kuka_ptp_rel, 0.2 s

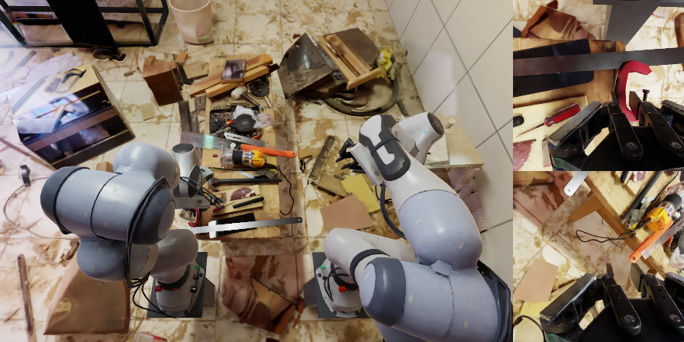R joints -15 -40 -1 -162 32 121 11, 339 -295 251, 17 44 -88, 65 62 44, 30. L joints 13 -12 -27 -171 -15 143 -3, 225 253 42, -31 1 -95, -5 100 2, 22. Camera -164 11 1118, 48 0 -88, 0 -100 0

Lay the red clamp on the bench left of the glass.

R: GRIP(30.2)
L: PTP_REL {A1 0.23, A2 1.20, A3 0.15, A4 0.11, A5 0.58, A6 0.93, A7 -0.10}
L: GRIP(0.0)
